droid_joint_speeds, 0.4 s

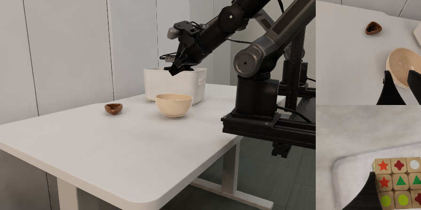R joints 16 135 -99 30 52 -85, 438 -62 79, 2 44 -90, 100 -7 -1, 57. L joints -19 54 -6 -9 -6 -6, 239 257 181, 80 -15 -58, -2 -98 22, 27. Camera -158 921 247, 56 -80 -22, -82 -57 -1

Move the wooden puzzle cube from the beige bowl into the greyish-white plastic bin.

[0.00, 0.04, 0.01, 0.02, -0.04, -0.03, 0.50, 0.03, -0.13, 0.01, 0.14, 0.10, -0.10, 0.73]
